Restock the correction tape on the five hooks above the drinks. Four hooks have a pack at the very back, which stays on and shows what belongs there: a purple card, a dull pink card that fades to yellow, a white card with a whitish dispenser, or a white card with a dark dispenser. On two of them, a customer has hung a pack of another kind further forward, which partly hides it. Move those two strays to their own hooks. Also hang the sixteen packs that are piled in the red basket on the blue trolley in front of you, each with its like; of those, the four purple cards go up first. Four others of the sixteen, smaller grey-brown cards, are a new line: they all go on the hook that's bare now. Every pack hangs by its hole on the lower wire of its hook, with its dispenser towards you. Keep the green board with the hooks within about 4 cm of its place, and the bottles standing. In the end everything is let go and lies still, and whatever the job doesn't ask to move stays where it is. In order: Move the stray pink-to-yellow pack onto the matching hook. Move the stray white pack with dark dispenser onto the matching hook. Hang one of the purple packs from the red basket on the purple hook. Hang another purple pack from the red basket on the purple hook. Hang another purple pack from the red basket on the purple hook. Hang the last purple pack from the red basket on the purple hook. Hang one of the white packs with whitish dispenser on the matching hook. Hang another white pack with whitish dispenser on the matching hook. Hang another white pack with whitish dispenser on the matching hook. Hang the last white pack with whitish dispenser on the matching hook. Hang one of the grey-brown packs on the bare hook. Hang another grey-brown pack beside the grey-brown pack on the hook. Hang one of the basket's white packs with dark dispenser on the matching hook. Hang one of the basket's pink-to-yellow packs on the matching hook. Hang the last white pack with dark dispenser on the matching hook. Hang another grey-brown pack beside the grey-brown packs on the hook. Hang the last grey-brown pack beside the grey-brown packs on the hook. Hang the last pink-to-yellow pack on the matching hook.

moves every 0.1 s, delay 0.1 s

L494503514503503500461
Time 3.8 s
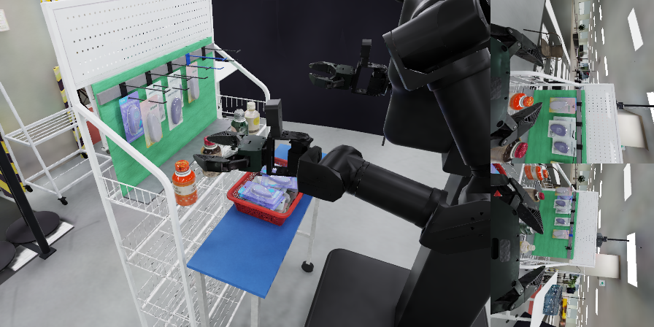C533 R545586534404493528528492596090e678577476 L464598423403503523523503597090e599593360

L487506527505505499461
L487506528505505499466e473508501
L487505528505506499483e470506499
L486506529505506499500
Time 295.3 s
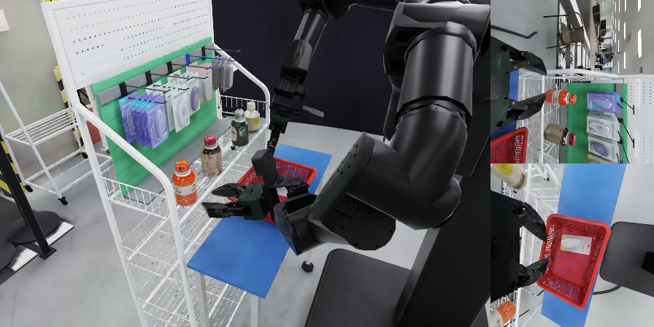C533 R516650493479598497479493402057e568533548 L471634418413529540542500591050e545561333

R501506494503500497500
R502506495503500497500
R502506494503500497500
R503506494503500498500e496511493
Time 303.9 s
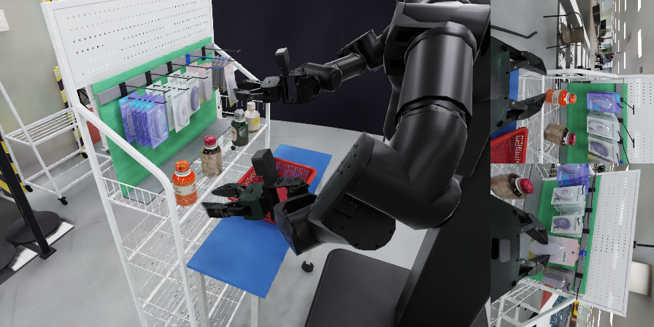C533 R485599521407514534532487594033e610578552 L471634418413529540542500591050e545561333

R494500505501504502490
R495500504501503502490
R497500502
hold
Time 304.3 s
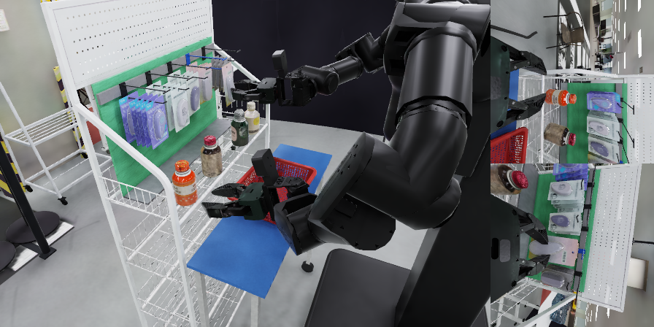C533 R483599522408511538536487592033e608579550 L471634418413529540542500591050e545561333

hold
hold
R498501501
R496501501
R495501502
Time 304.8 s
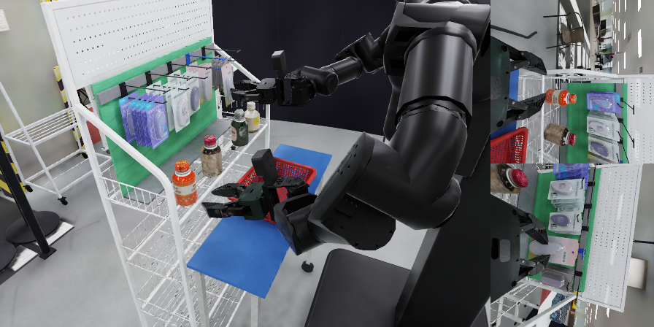C533 R482599523408511538536487592033e607579549 L471634418413529540542500591050e545561333

R495500502
R496500503
R495500503
R494501503
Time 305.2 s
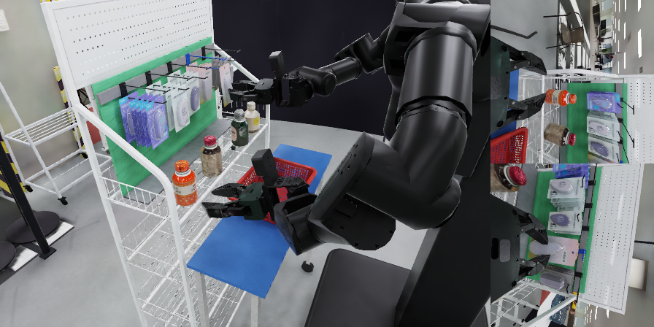C533 R480600523408510538536486592033e606580549 L471634418413529540542500591050e545561333

R494502503
R496502503
R498501502
hold
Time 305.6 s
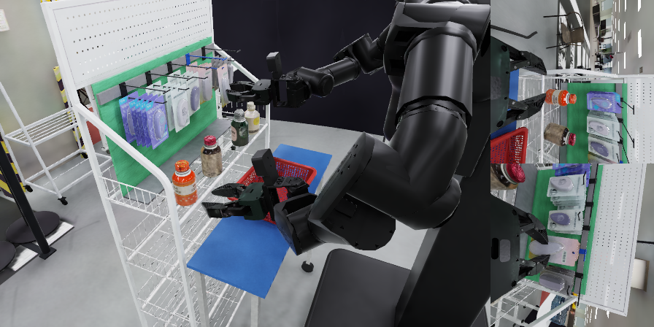C533 R479600524408511538536486592033e605580548 L471634418413529540542500591050e545561333

hold
hold
R495501502
R491502504
R487502507
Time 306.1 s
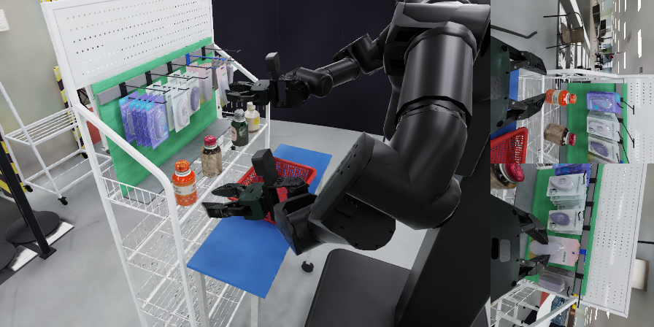C533 R477601524408510538536487592033e605580548 L471634418413529540542500591050e545561333

R486501508
R487500507
R492500505
R494500504
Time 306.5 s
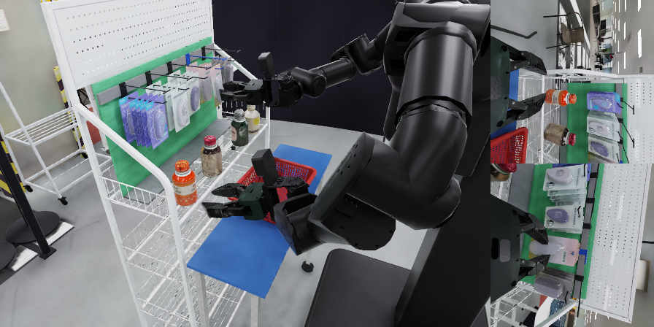C533 R472601527408510538536486592033e602580547 L471634418413529540542500591050e545561333

R494501503
R493500503
R493500504
R493500504
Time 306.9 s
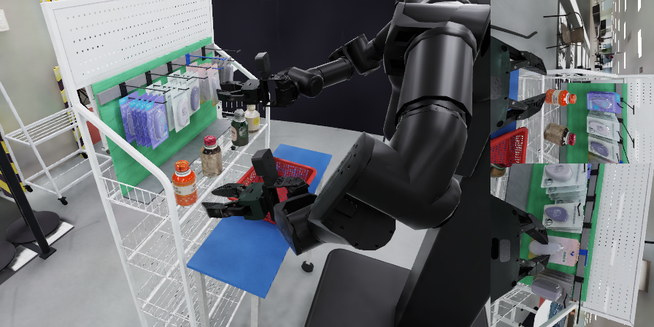C533 R470601528408510538536486592033e600580546 L471634418413529540542500591050e545561333

R493500504
R496500502
R498500502500501500522
R500500500500500500522
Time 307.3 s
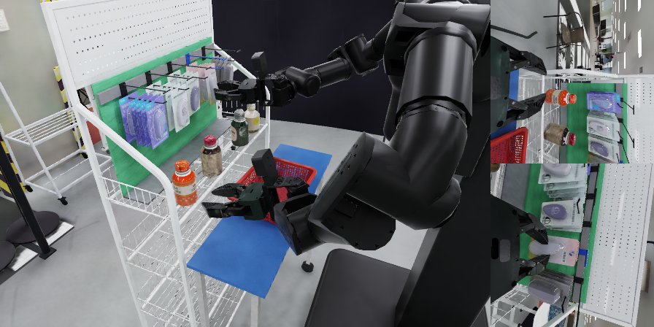C533 R468601529408510538536486592034e599580546 L471634418413529540542500591050e545561333

R500500500500500500518
R500500501500500500507
hold
hold
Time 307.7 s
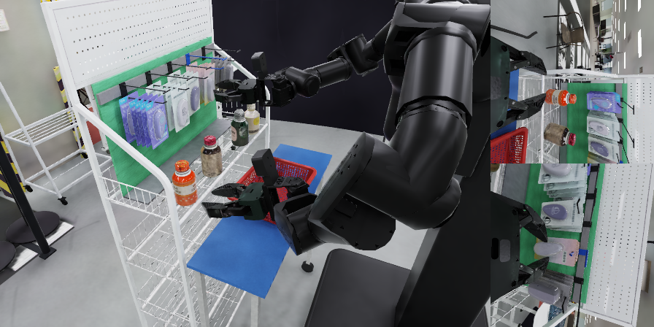C533 R468601529408510538536487592053e599580546 L471634418413529540542500591050e545561333

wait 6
R511501495
R522501491
R531503484499498499500
R534502482498496499500
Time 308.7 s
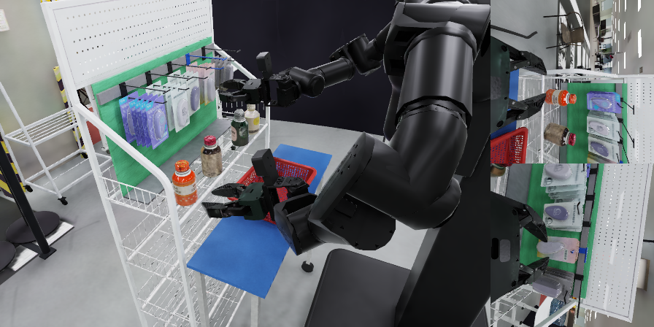C533 R473601527408510538537487592053e602580547 L471634418413529540542500591050e545561333

R529502484498496500500
R529502484497495500500
R532501483496494499500
R528501485497495499500
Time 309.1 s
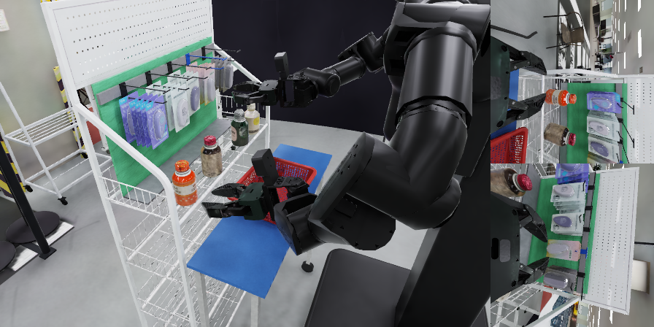C533 R485601522406512533531490594053e611579551 L471634418413529540542500591050e545561333

R528501484496494500500
R530502484496493500500
R528503486497493499500
R516501490498496499500
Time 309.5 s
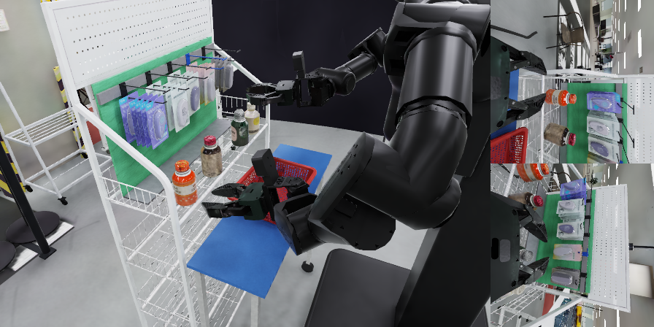C533 R497601517404513524523494597053e620576555 L471634418413529540542500591050e545561333

R514500493498497500500
R515501492498496500500
R515503492498496499500
R512501493498497499500
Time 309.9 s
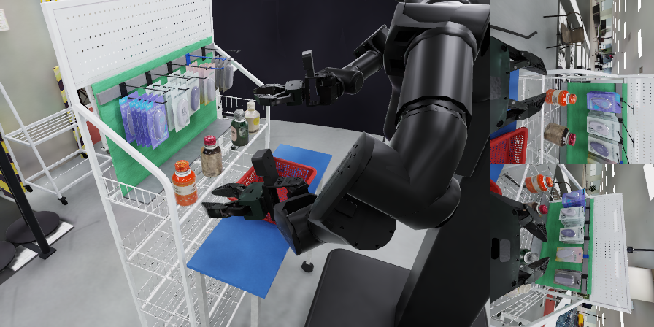C533 R502601515403514519518497598053e625573557 L471634418413529540542500591050e545561333

R510501494
R509502494499498500500
R508502495
R508502496499498499500
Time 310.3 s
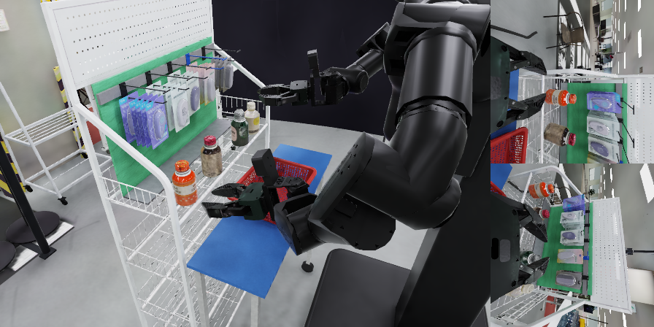C533 R506601513402514516516499599053e628572558 L471634418413529540542500591050e545561333

R508501495498498499500
R506501496
R504502497
R502502498
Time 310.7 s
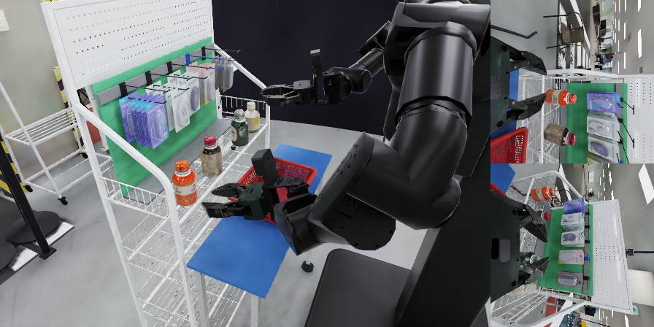C533 R508601512402515514514500599053e630571559 L471634418413529540542500591050e545561333

R502502498
R501502498
R501502498
hold
hold
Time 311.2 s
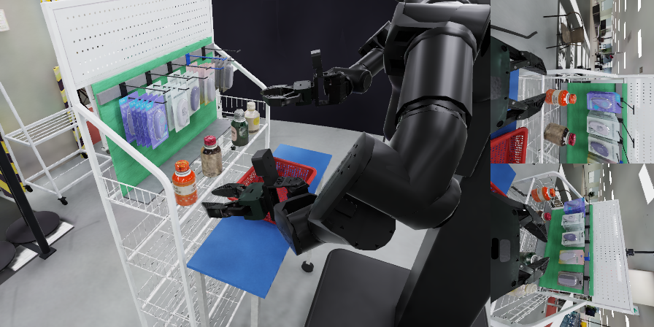C533 R508602512402515514514500599053e630570559 L471634418413529540542500591050e545561333

hold
hold
hold
hold
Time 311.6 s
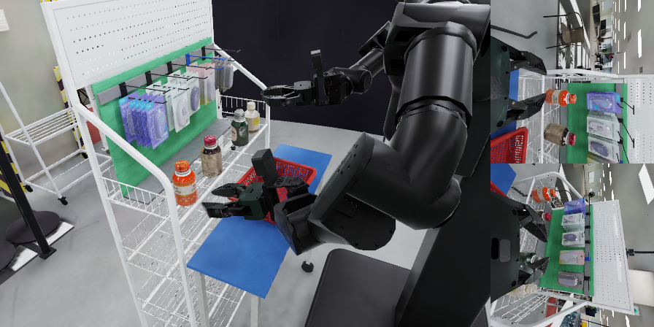C533 R508602512402515514514500599053e630571559 L471634418413529540542500591050e545561333

hold
hold
hold
hold
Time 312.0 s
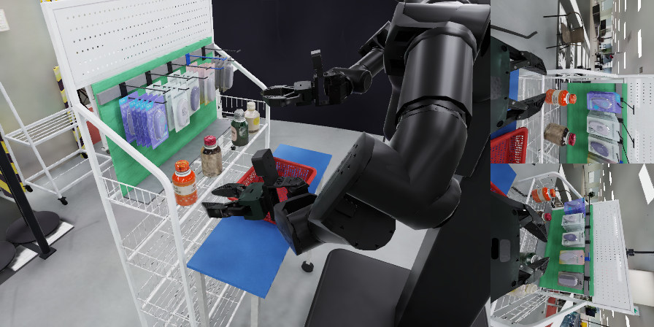C533 R508602511402515514514500599053e630571559 L471634418413529540542500591050e545561333

hold
hold
hold
hold
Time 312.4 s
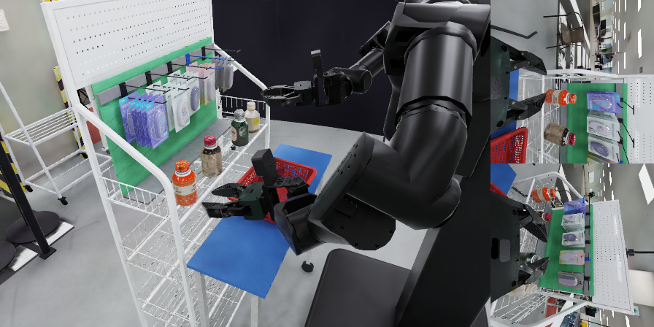C533 R508602511402515514514500599053e630571559 L471634418413529540542500591050e545561333

done
